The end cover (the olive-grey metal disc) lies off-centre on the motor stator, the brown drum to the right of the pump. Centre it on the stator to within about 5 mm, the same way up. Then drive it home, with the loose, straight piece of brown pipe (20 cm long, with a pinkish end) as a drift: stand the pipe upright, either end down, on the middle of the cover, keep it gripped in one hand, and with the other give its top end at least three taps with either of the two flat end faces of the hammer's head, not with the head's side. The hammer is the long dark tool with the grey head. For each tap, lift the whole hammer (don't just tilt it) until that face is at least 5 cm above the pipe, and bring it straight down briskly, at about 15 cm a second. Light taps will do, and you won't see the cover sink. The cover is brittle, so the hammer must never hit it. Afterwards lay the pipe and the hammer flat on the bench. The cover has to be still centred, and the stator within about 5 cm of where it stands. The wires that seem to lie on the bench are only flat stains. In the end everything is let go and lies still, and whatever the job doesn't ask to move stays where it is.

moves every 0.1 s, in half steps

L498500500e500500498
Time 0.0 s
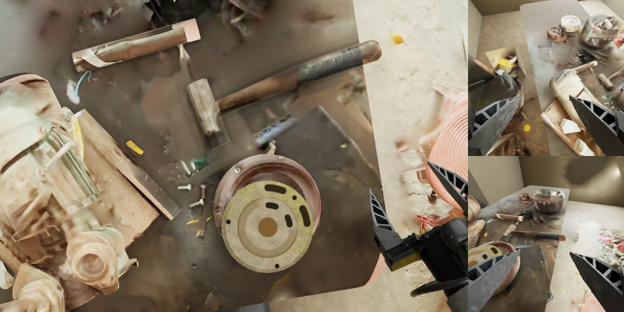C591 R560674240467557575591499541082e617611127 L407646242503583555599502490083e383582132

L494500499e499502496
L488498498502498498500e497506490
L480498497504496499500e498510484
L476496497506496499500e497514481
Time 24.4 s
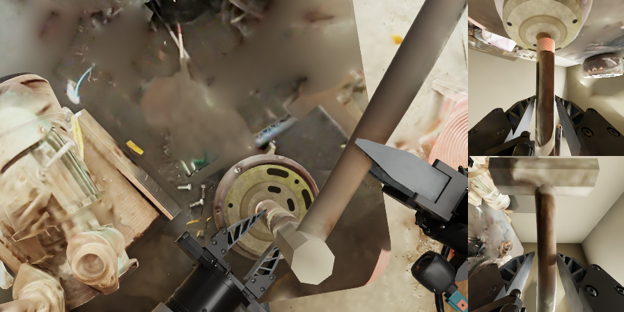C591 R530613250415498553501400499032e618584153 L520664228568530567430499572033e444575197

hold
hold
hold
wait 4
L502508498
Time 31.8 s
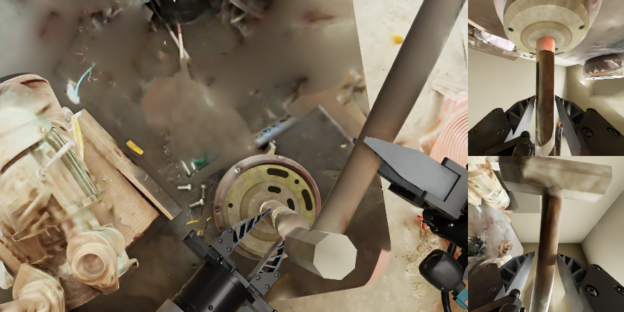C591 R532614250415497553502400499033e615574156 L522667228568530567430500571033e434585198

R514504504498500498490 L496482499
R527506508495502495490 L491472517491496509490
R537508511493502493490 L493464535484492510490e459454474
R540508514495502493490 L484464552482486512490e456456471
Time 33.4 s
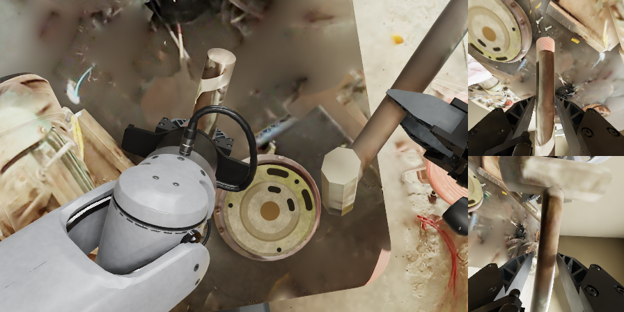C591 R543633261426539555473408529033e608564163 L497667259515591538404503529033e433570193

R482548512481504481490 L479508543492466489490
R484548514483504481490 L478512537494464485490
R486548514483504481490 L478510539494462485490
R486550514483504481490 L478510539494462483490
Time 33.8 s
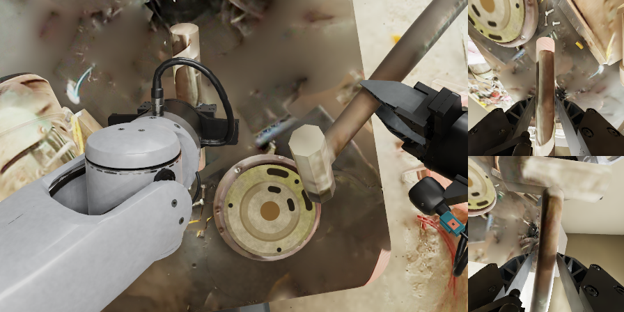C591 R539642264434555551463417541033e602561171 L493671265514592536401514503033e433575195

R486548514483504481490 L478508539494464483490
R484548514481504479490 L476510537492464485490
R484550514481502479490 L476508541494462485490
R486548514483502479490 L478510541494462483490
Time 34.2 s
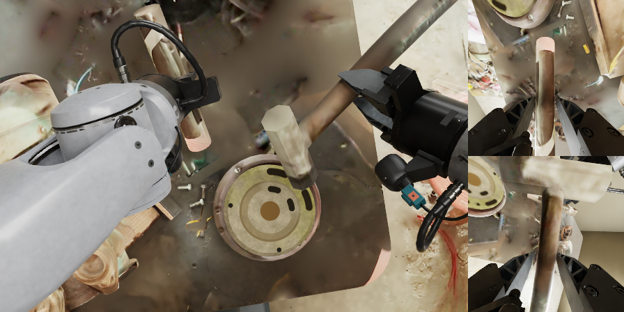C591 R536651267444569545455428553033e593558181 L488674272515593534406524476033e432581197

R488550514483504479490 L478510537494462483490
R486548514483504479490 L477514535494462485490
R486548514483504481490 L481516532492462485490
R486548514483504481490 L484522526492462483490
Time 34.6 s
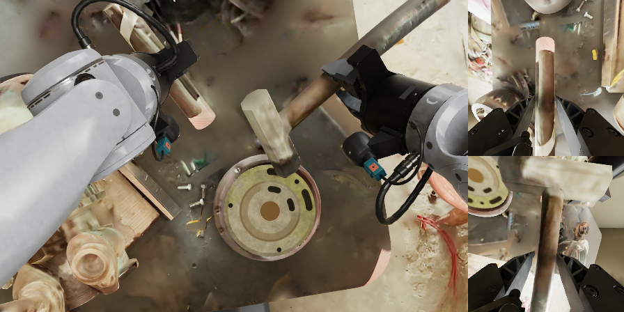C591 R534660270455581538449442563033e583557190 L484678278516593532419531451033e432587198

R486550514483502479490 L487524520494464483490
R486548516483502479490 L486528514492464485490
R486548516483504479490 L486528516492462485490
R486548516483504479490 L487528516494462485490
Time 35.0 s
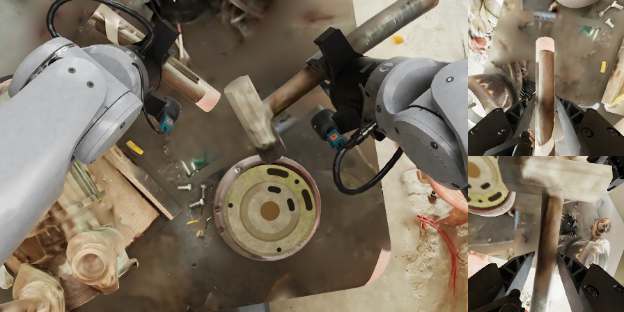C591 R531669273468590528444458571033e572560200 L481684280518593531438535430033e431594199

R486548514483502479490 L487530516492464485490
R487548516483504479490 L486530516492464483490
R486548516483504481490 L486528516494462485490
R484548516483502481490 L488528514492462485490e506526503
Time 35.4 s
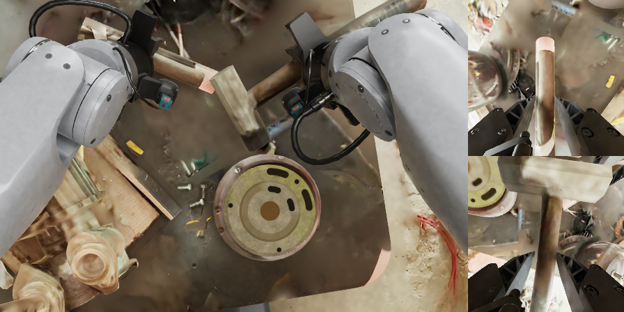C591 R528678276480597517442474578033e561568207 L478691282520593530463536414033e431601199

R484550514483502481490 L487528516492462485490
R478556509486504482490 L483530518494462485490
R473562504488502484490 L486530516494464485490
R468566497488500486490 L486530514492464485490
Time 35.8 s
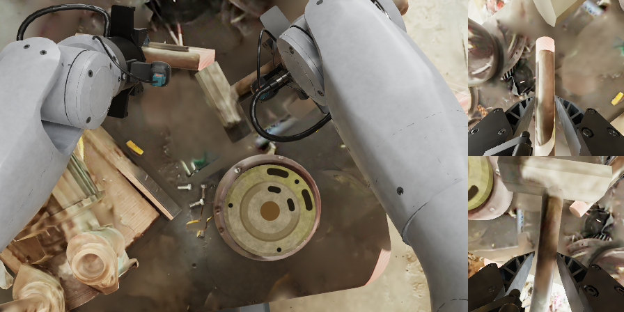C591 R523689278491599508442488581033e550579213 L475697285522593530491533406033e432607199

R468568497490502488490 L486530516492464485490
R468568495490502488490 L486540512494468487490
R469568493490502488490 L484550510496472489490
R473570494493500491490 L487554504497480492490
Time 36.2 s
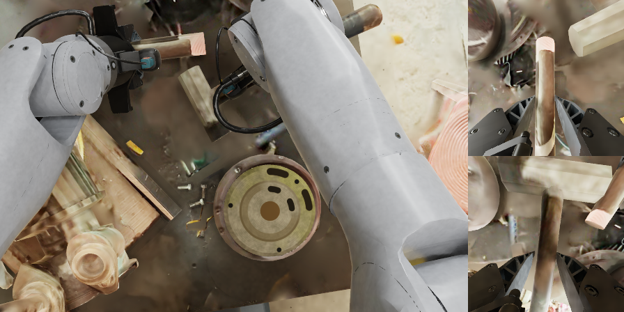C591 R517701277498600502444497583033e541594216 L472706286524592531513529405033e435615199

R477572491495500495490 L490552503497486493490
R487566490 L496536501499494496490
R493558491 L501522504
R499538494 L503508505502498500518
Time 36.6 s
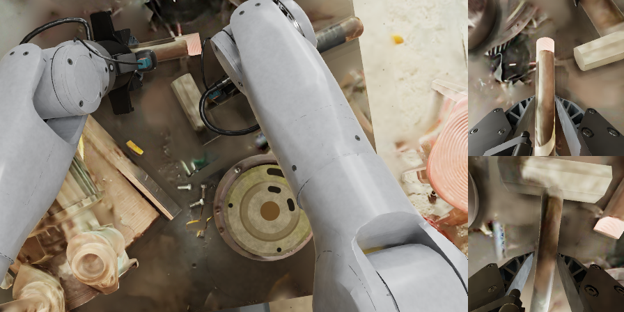C591 R514713276499600500444499583033e537606216 L470713287525592531518527406033e438621198

R503524496 L502504502500498500518
R504510501500498498522 L502502498500500500515
R506506501501498496522 L502496502
R504502499500498498519 L497476495
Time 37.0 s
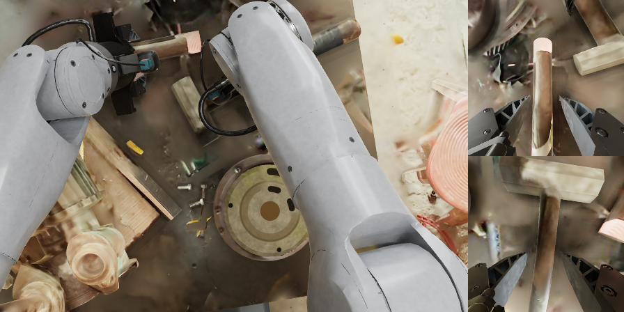C591 R513715277499600501444499583051e537608215 L471713286525592531518527405049e437620198

R505502495 L489456492
R507488495 L491434493
R507472495 L497424493
R505466497 L501422496
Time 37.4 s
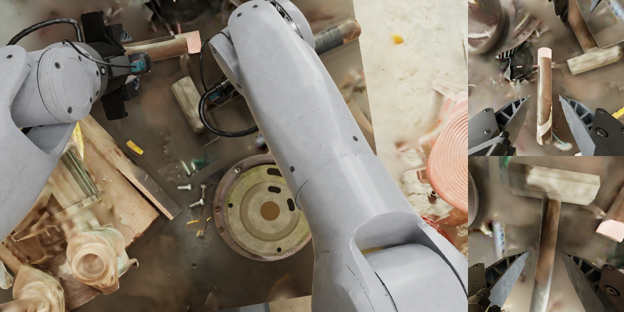C591 R514711276500600501443499582053e537604216 L470702284524592531518527406049e428612197

R504436499 L500426498
R502408498 L500428498
R501422504 L502454500
R502458502 L499480504
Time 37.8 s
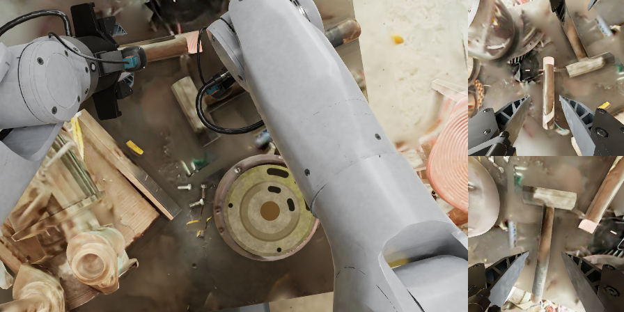C591 R514698277499600501443499582053e539592216 L470691283525592532518528406049e424606197

R505484495 L500498500
R505488495e510494501
R503490496e510496501
R503492494
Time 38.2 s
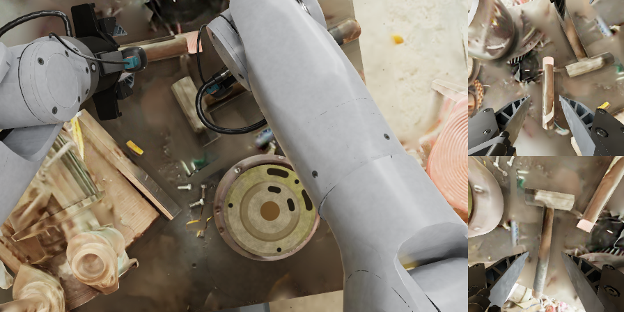C591 R514695276499600501443499582053e540590216 L470691283525592531518527406049e424606197

R503492494
R505492497
R503496496
R505500497
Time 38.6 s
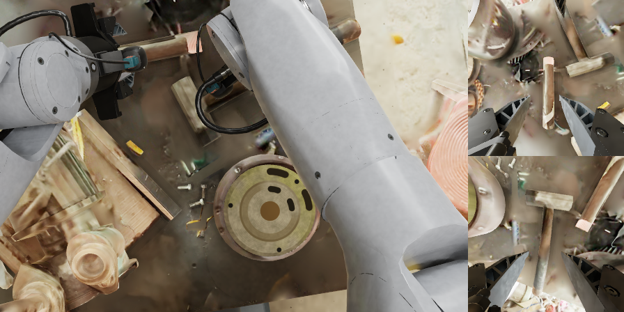C591 R514693277499600501443499582053e541589215 L470691283524592532518528406049e424606197

R503502494
R503502494
R503502494
R503502496
R504502499
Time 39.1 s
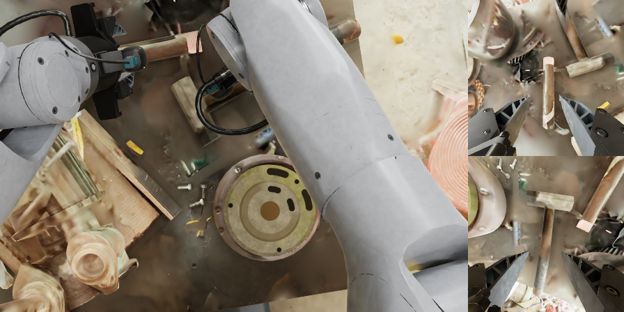C591 R514693276500600501443499582053e541589215 L470691283524592532518528406049e424605197

hold
hold
hold
hold
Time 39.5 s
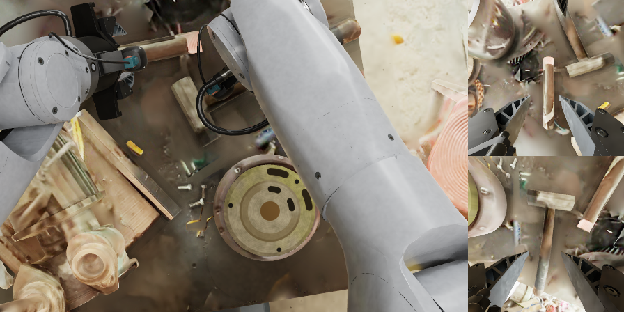C591 R514694276500600500443500582053e541589215 L470691283524592532518528406049e424605197

hold
hold
hold
hold
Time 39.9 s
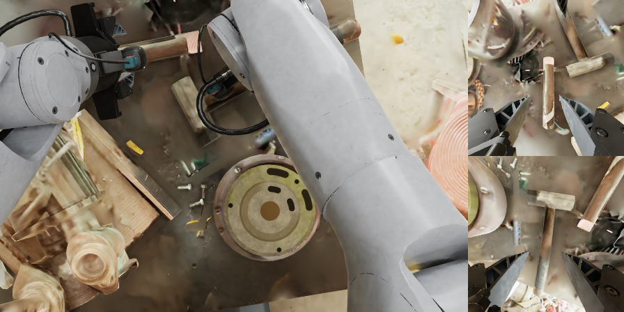C591 R514694276500600500443500582053e541589215 L470691283524592532518528406049e424605197

hold
hold
hold
hold
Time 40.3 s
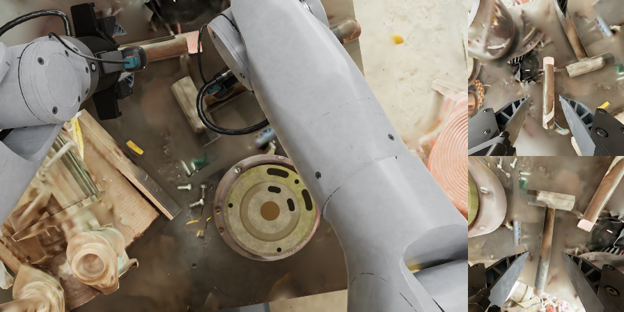C591 R514694276500600500443500582053e541589215 L470691283524592532518528406049e424605197

done
